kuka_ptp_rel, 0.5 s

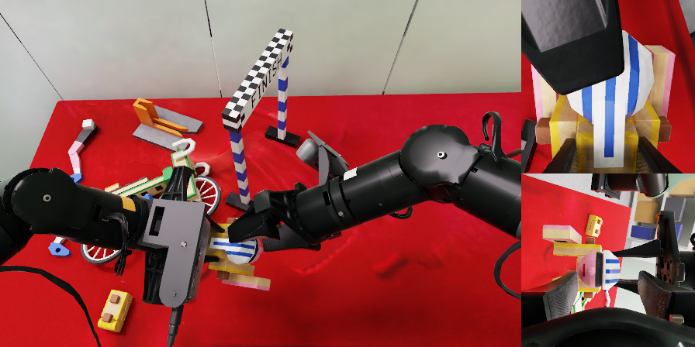R joints 38 83 -57 59 52 -5, 186 18 262, -8 81 -58, -13 56 82, 62. L joints -29 71 -49 -37 54 92, 189 78 230, 9 -56 -82, -96 17 -23, 31. Camera 13 -3 693, 52 3 -85, -1 -100 -4

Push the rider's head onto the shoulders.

R: PTP_REL {A1 -9.98, A2 -9.07, A3 -1.35, A4 -4.07, A5 5.37, A6 1.32}
R: GRIP(62.0)
L: PTP_REL {A1 -5.69, A2 5.31, A3 -1.14, A4 15.28, A5 0.02, A6 -23.23}
L: GRIP(0.0)
